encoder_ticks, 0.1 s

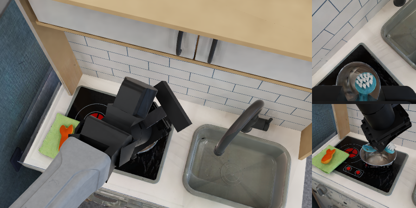R joints -10 92 64 -31 4 33, 368 -52 160, 50 -16 -85, -63 -74 -24, 15. Camera 159 -163 823, 40 12 -91, 29 -96 0
1934,3098,2780,1699,2092,2426,15

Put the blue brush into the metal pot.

1961,3110,2810,1665,2109,2481,10
